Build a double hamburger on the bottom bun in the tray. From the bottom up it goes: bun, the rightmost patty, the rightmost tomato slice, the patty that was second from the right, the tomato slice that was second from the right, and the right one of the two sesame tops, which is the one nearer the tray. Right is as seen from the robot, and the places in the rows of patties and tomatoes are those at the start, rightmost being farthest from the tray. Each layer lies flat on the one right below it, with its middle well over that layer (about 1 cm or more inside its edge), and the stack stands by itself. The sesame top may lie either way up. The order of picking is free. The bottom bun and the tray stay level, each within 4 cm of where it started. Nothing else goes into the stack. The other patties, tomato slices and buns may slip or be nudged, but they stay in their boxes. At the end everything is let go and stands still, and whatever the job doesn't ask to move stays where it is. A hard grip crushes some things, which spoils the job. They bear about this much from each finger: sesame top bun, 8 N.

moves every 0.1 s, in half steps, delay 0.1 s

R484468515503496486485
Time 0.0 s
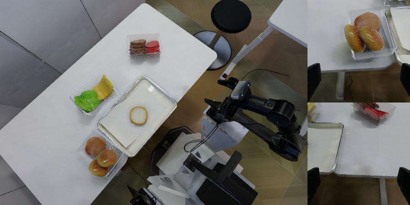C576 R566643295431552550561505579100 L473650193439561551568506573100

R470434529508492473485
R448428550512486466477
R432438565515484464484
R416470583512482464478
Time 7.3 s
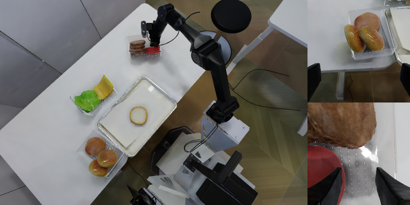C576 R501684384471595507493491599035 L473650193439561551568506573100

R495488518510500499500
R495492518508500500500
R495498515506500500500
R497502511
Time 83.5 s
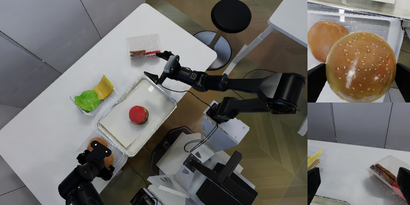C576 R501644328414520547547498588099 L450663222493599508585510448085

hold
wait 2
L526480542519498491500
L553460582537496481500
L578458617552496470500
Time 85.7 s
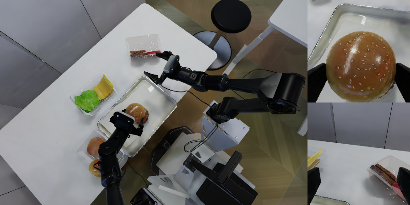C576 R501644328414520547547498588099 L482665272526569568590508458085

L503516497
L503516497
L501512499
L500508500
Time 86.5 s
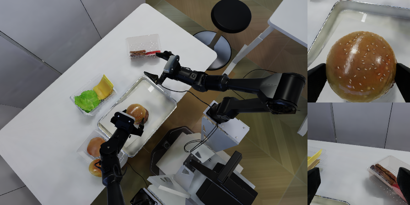C576 R501644328414520547547498588099 L483667272526569567591507458085

L506504500
L510508499
L510508499
L506506500
L501502501501498501515
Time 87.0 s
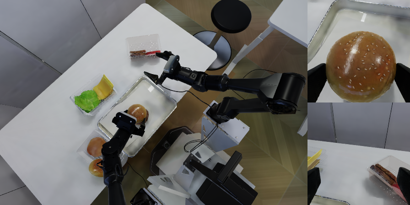C576 R501644328414520547547498588099 L484668272526569567591507458085

L500500500501498501515
L497478494500500500507
L495456489
L484438457
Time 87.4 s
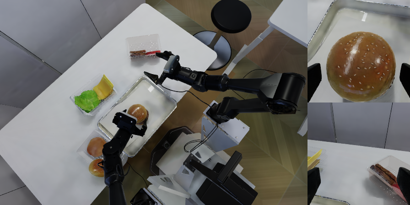C576 R501644328414520547547498588099 L484668271525570567591507459099

L471428428
L466440414
L468460409
L478474424
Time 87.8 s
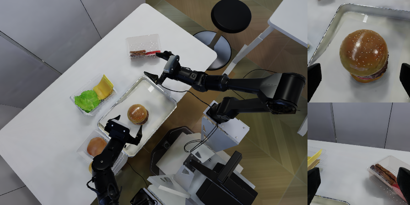C576 R501644328414520547547498588099 L479658262524568569591508460099

L485480437
L494488462
L501494477
L502498487
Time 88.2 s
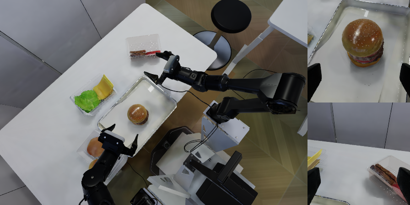C576 R501644328414520547547498588099 L476655253525569568591507460099

L502498490
L503498492
L503498492
L503498494
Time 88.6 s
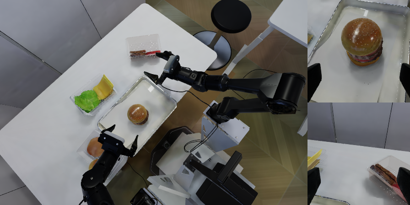C576 R501644328414520547547498588099 L476654253525569568591507459099

hold
hold
hold
hold
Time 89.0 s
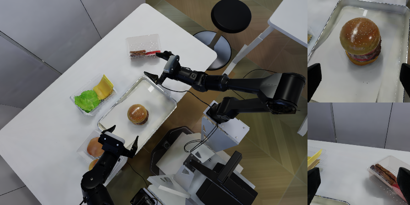C576 R501644328414520547547498588099 L476654252526569568591507458099

hold
hold
hold
hold
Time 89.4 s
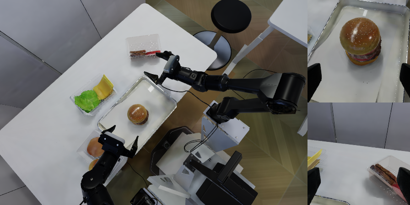C576 R501644328414520547547498588099 L476654252526569568591507458099

hold
hold
hold
hold
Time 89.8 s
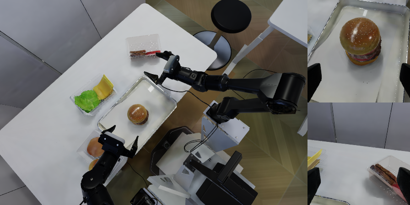C576 R501644328414520547547498588099 L476654252526569568591507458099

hold
hold
hold
hold
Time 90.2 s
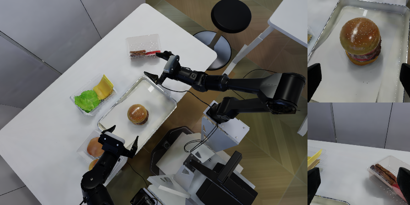C576 R501644328414520547547498588099 L476654252526569568591507458099

done
